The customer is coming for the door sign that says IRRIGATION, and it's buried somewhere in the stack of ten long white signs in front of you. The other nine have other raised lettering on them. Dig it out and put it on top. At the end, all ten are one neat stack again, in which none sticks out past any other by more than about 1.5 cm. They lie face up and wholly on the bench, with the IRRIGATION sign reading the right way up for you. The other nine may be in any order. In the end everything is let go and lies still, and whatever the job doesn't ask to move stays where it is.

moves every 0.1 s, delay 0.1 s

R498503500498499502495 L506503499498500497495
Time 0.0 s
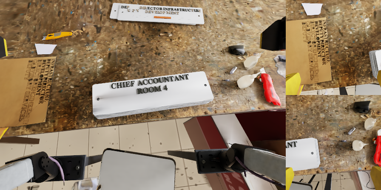C568 R588566309499588547600500503094 L412562301498588548600500502094

R496506500496498505495 L512506498496500495495
R493513500493496508488 L520513496494501491488
R489518500490495511491 L527520495491501488491
R486525499488493513485 L533529492488500484485
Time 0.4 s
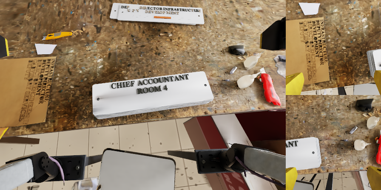C568 R588568310495590544600503504084 L415563301501588547600498501084

R483530497486492515489 L537533491487500482489
R486524495489493513494 L529526492490499485494
R485525495489493513487 L528525493491499485488
R484526495489493514487 L530525495492499485488
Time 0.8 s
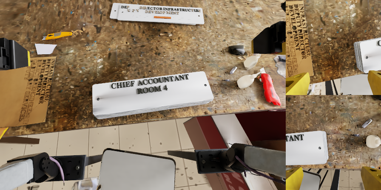C568 R585576311484593533599514507068 L423573299514592536599485501069

R484528495489493514493 L531527494492499485493
R484532496488493515487 L532528494492499485487
R484532497489493515487 L532527495493499484487
R484531498489493516493 L533528495493499484493
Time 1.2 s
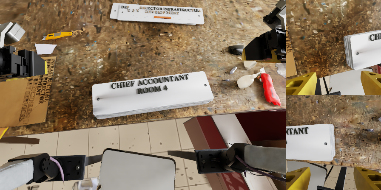C568 R582585310472594521596526510050 L431583298525593527596473503051

R484532499490493516488 L534529495493499484487
R484533498490494516488 L534529495493499483487
R484532498490494516493 L534529496493499483493
R484532498490494516489 L533530496493499483489
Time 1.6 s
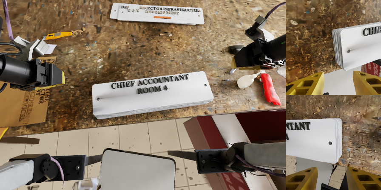C568 R579596310460591509592539511035 L440594296537591519592461505035

R485532499490494516489 L533530497492499484489
R485529498491494515494 L531529498492499485494
R487525497493495513493 L526526499493499487494
R488520497495497511493 L521522499495499489494
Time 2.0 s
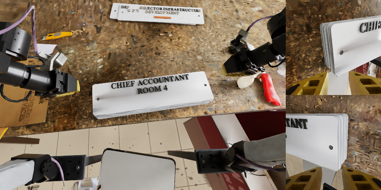C568 R576607311450587497586550511023 L448605295548587512587451508023

R490516496495497510500 L517518499496499490500
R491513497496498509500 L515515498496499492500
R492509496496498508500 L512510498496499493500
R492508495497499507500 L509508497497500495500
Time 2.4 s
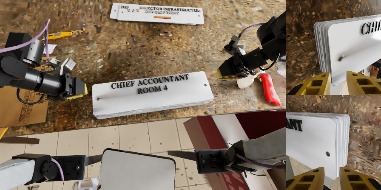C568 R575613311446584494583554512018 L451611295553584510583446510019

R493506495497500506500 L507508497497500496500
R494507494497500506500 L506510495496500496500
R494508494497500505500 L505511494496500497500
R494508494496500505500 L505511494496500497500
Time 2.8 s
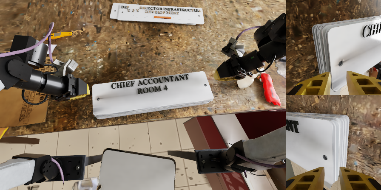C568 R575616311445584494583555512018 L452614296555583511583444510019

R494507494496500505500 L504509494496500497500
R494504495496500505500 L504507494496500497500
R494502494496500505500 L504504494496500497500
R494500494496500505500 L504503494496500497500
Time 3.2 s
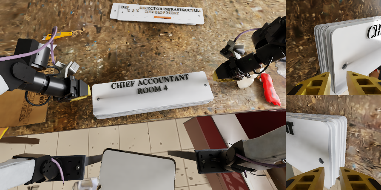C568 R575618311445584494583555513018 L452616296555583511582444510019

R494499493496500505500 L504502494496500497500
R494499493496500505500 L504502493496500497500
R494499492496500505500 L504502493495500497500
R494499492496500505500 L503502493496500498500
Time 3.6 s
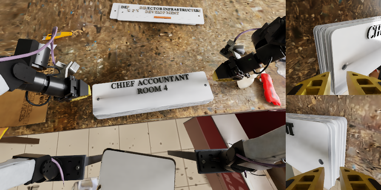C568 R574618312445583494582555513018 L452616296555582511582444510019

R496499493496500504500 L503501495497500498500
R497498495497500503500 L502500496
R499499497 L501500498
hold
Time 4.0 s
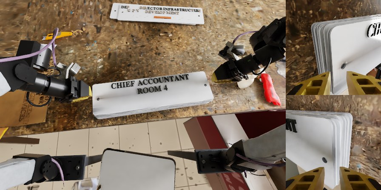C568 R573618310442581491580559511018 L453617295557582509581442511019

hold
hold
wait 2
R497503497 L501502494
R493505492501499499500 L503505489500499501500
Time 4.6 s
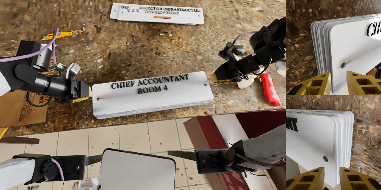C568 R573618310441580491580560510018 L453617295557581509581442511019

R493507493 L502506490
R496504498503499499500 L501502498
R498502505505500498500 L498502506504499500500
R498503506505500498500 L498505507504499501500
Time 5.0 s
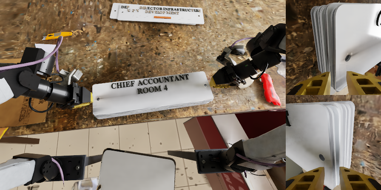C568 R572621306440579488579561508018 L454619291557582505581442514019

R498506504504500498500 L498508506504499501500
R498507504504500498500 L499510505503499501500
R498505504503500499500 L498508506503499501500
R498506504503500499500 L498507507
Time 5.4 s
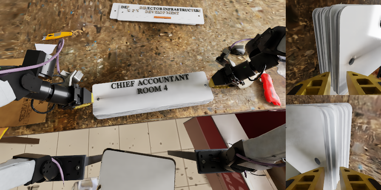C568 R572623306441580489579560509018 L454621290557582507581442513019

R498507505503500499500 L498508507503500501500
R498507504 L498507506
R498509504 L498508505
R499511504502499498500 L498509505
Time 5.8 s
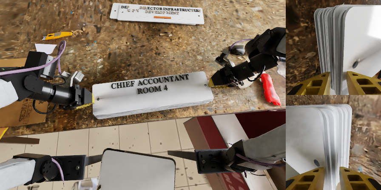C568 R572624307440579490579561509018 L454623291558581507580442513019

R499511503502499498500 L498509504
R499511503502499497500 L497509504
R499510503502499497500 L496508503
R500510503502499497500 L496508503501499503500
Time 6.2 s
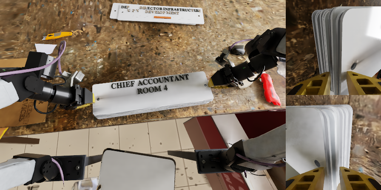C568 R572624307440579490579561509018 L455623291559580508579441512019

R500510503502499497500 L496508503501499503500
R499510503502499497500 L496508503501499503500
R500510503502499497500 L495508503501499503500
R500510503502499497500 L495508502501499503500
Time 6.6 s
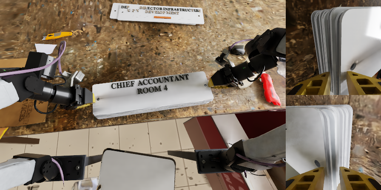C568 R572624307439579490578561509018 L455623291559580508579440512019

R500510503502499497500 L495508502500499503500
R500510503502499497500 L495508502500499504500
R500510503502499497500 L495508502500499504500
R500510503502499497500 L495508502500499504500
R500510503502499497500 L495508502500499504500
R500510503502499497500 L495508502500499504500
R500510503502499497500 L495508502500499504500
R493506503502499497490 L501505505500499504490
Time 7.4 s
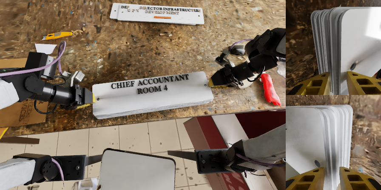C568 R572624307439579490578561509018 L455623291560580508579440512019

R487502503502499497490 L507502507500500504490
R488503503502499496495 L507502507500500504495
R490505503502499495500 L506503507501499504500
R490504502502499496500 L507503507
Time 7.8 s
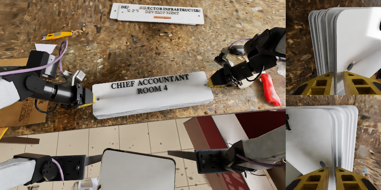C568 R570623307439579491578561509007 L456622292558581507580441513011

R489504502502499497500 L508502507
R489503502 L508501507
R489502502 L508500507
R489497502 L508495507503502500500
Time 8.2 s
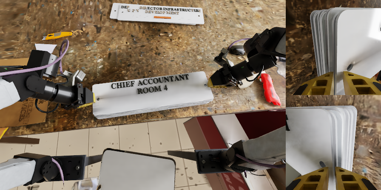C568 R570623307441580491580560509007 L456622292557582508581443515011

R489492502 L508490507503502500500
R490484502 L507483507503502499500
R490477502 L507476507503502498500
R489478502 L508477507503501497500
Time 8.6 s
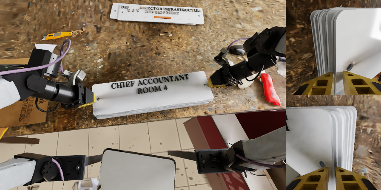C568 R570623307442581491580559510007 L456622292554584507582445515010

R490480500 L508480507503501497500
R490484497 L508483507504501496500
R490486497 L507484508504501496500
R490486498 L507483509505501496500
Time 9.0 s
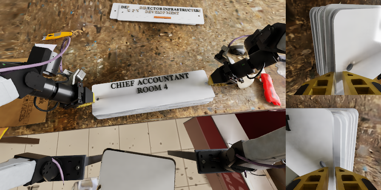C568 R570621308443581491581558510007 L456621291554584505583446516009

R490486499 L507483510506501496500
R491487499 L507485510506501496500
R491491498 L507487508505501496500
R491496495498499503500 L507490505504501496500
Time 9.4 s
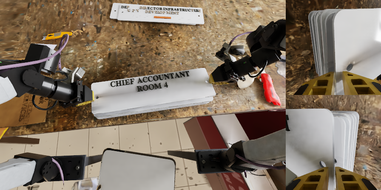C568 R570618309444583494582556511007 L456618292553584506583446515009

R491498494497499504500 L507493504503501496500
R492498494497499504500 L507494504503501495500
R492498494497499504500 L508494504503501495500
R492498494497499504500 L508494504503501495500
R492498494497499504500 L508494504503501495500
R492498494497499504500 L508494504503501495500
R492498494497499504500 L508494504503501495500
R492498494497499504500 L508494504503501495500
R492498494497499504500 L508494504503501495500
R492498494497499504500 L508494504503501495500
R490492504497499504500 L506488513503501495500
R488486513497499504500 L504482522503501495500
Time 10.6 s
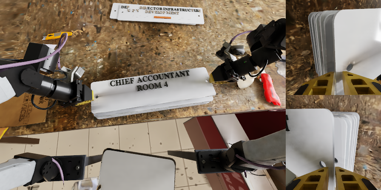C568 R570618309445583494582556512007 L456618292553584507583447515009

R486488526497499504500 L502482536503501495500
R484497533495499504500 L500490542501501496500
R485506523493500505500 L501498531500502496500
R485508524493500505500 L501500530499503495500
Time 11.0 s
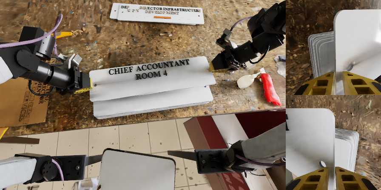C568 R568613319446584496583554514008 L455613303553584510583446515009

R484506527493500505500 L500499532500503495500
R484505532495500505500 L500499535500503495500
R484506536496500505500 L500500536500503495500
R484507535495500505500 L501501535499503495500
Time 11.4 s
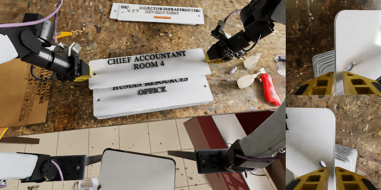C568 R566613330446584494583554513008 L452613315552585511583447515009

R484506537496500505500 L501501535499503494500
R483515537497500506500 L500509534499503495500
R483522535497500506500 L500516531499503495500
R485524528497500506500 L502519524499503495500
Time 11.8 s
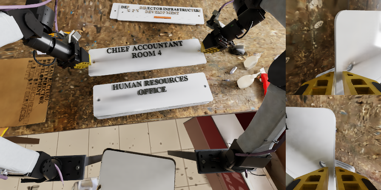C568 R564614342446584494583554514008 L450613329552584512583446514009

R487531519497500506500 L504526513498503495500
R489533509496501505500 L506528504498503495500
R490533507497501505500 L507528501498503495500
R490533507498500505500 L507528499498503494500
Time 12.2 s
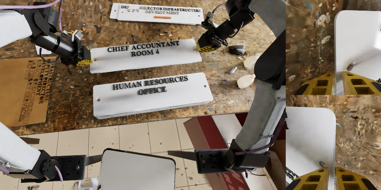C568 R563619347446584492583555512008 L449619334552585511583447515009

R490533506498500505500 L507527496498503494500
R490531505499500505500 L507525495498503494500
R490529505500500505500 L507522494498503495500
R490527505500500505500 L507520495498503495500
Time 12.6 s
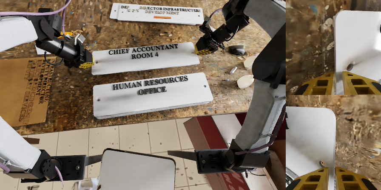C568 R563625347446584491583555510008 L449625335553584511583446514009

R490525506501499505500 L508520494498503495500
R490525505500499505500 L508520493497503495500
R490526504500499505500 L508521491497503495500
R490524504500499505500 L508518491497503495500
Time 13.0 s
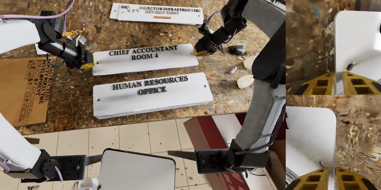C568 R563627348446584491583555511008 L449627336553584512583446514009

R490521503500499505500 L508515490497503495500
R490518504500499505500 L508512491497503495500
R490517504500499505500 L508511491497503495500
R490517503500499505500 L508511491496503495500
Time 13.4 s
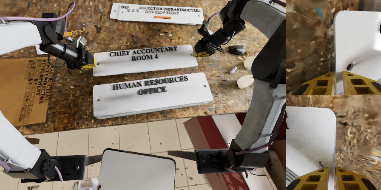C568 R563629348446584491583555511008 L449629336553584512583446513009

R490517503499499505500 L508511491496503495500
R490515502499499505500 L507510491496502495500
R491508502500499505500 L507505493498502496500
R492500501501499504500 L507499496500501496500
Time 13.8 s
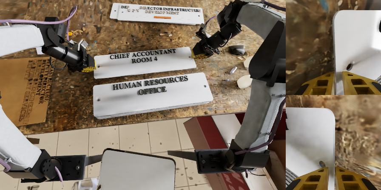C568 R563634348445583490583556510008 L449632334554584509583446515009

R493495500501499504500 L506496500501501497500
R493495499501499503500 L506495501501501497500
R493495498500499503500 L506495502501501497500
R493495497500499503500 L506495502501501497500
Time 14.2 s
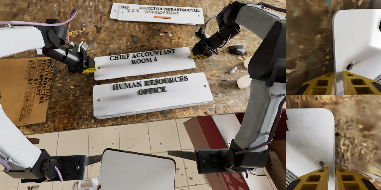C568 R562635349445583491582556510008 L449633333554584508582445515009

R494494497499499503500 L506495501501501497500
R494494497499499503500 L506495501501501497500
R494493497499499503500 L506495501501501497500
R494493497499499503500 L506495501501501497500
R494493497499499503500 L506495501501501497500
R494497496499499503500 L506498502501501497500
R494501495 L506502502501502497500
R494504495 L506505502501502497500
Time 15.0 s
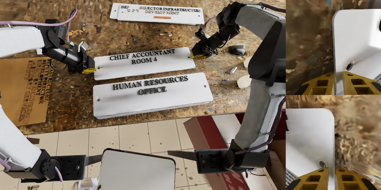C568 R562635349444583492582556511008 L449633333554583508582445515009

R494505496 L507508501501501497500
R494504497 L507507502502501497500
R494506497 L507507502
R494507497 L507507502
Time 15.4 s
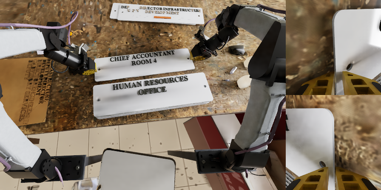C568 R562637349444582492582557510008 L448635333555583508582444515009

R494509497 L507508502
R495509497 L506508502
R495508497 L506508502
R499507497 L502507501
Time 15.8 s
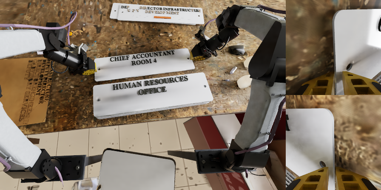C568 R562637349443582492581558510008 L448635333557582509581443515009

R503507498 L498506501
R506506499499499501510 L495505500500501501510
R509505499499499500510 L493504499500501501510
R510506499499499499506 L491505499500501503506
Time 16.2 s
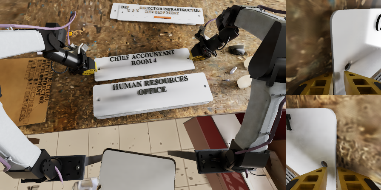C568 R561636349441580492579560511014 L449635333559580509579440513015

R514503499499500497500 L488502499499500505500
R516498499498500496500 L487497498499500505500
R517498499498500496500 L488497498498499505500
R517498500499500495500 L488497500499499505500
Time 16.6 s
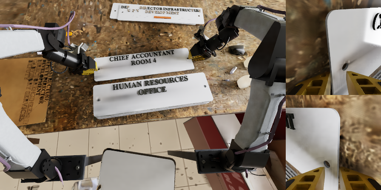C568 R561636349439579491578562511017 L449635333560579509578439511019

R517498500499501495500 L488498501499499505500
R517499501500501495500 L488498502500499505500
R517499501500501495500 L488498503500498505500
R517499502500501495500 L488498503500498506500
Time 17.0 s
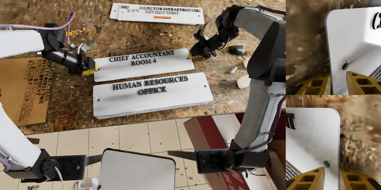C568 R561636349439578490578562511017 L449634333561579508578439511019

R517499502500501495500 L489498503500498506500
R516501502501501495500 L489499502500498505500
R514504501500501495500 L490501500499498505500
R513505500500501495500 L491502499499499505500
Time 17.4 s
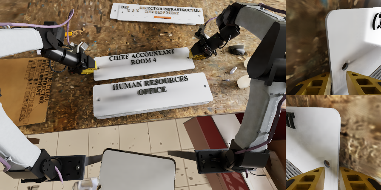C568 R561634349439578490578562512017 L449633333561579508578439511019

R511505500500501496500 L492502499500499505500
R509504501501500496500 L493502500500499504500
R506504501501500497500 L495502500500499503500
R503503501 L496501499
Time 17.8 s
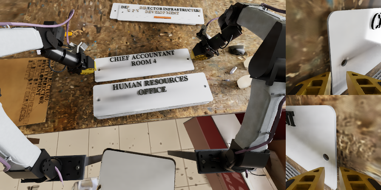C568 R564635349441580490579560511017 L448634333558581508580441512019

R501502501 L498500499
hold
hold
hold
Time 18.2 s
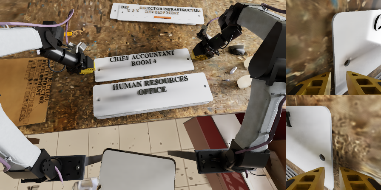C568 R564635349442581490580559511017 L447634333557582509581442512019

hold
L501501498
R499498500
R499498500
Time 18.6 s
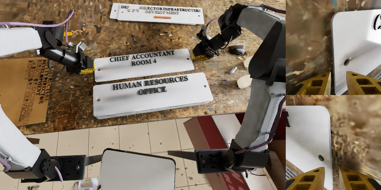C568 R564636349442581490580559511017 L447634333557582509581442512019

R499498500
R499498500
R499498500
R504493501 L496495500
R508487502 L492489499
R509478502 L491481499
R510471503 L492473499
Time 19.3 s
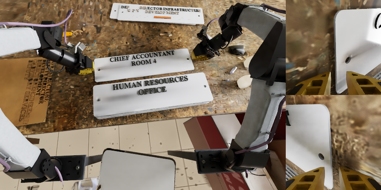C568 R565635349442581490580559511017 L445633332557582508581443513019

R507466497 L497465498
R504462491 L500460495
R504466475 L503465481
R507466465 L506473469
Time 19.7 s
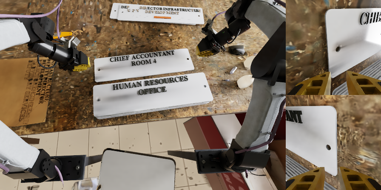C568 R567628349442581490580559511017 L444623332557582510581443513019

R507471469 L506485470
R509480471503500499500 L507496465497502500500
R509491469503499499500 L508502464
R509497463 L509504461
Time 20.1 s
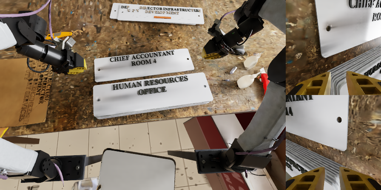C568 R569620338441580489580560509017 L444617322557582510581443513019

R508495464504499499500 L513501462
R507493465506499498500 L515500465
R505494464505499498500 L516501466
R504495479505499498500 L511502480
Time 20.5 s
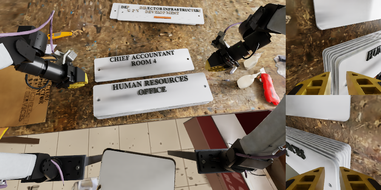C568 R570620323441579488579561508017 L448617307557582508581442512019

R505497483505499499500 L509502484
R505500484504499499500 L507504485
R505500479 L508505481
R504497483503499499500 L507503483
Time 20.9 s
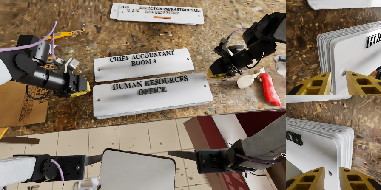C568 R571620315441580489579560509017 L451617299557582509581442512019

R504496489504499498500 L505503491
R504499492503499498500 L503506494
R504502493 L502508496
R504504494 L502510495
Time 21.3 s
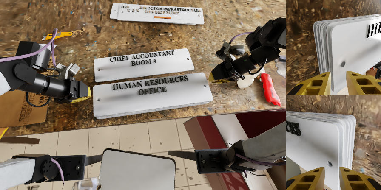C568 R571620310441580490579560510017 L452618295557581509581442512019

R504504494 L502509495
R504503495 L502508495
R504502494 L502508496
R504501496 L502506498
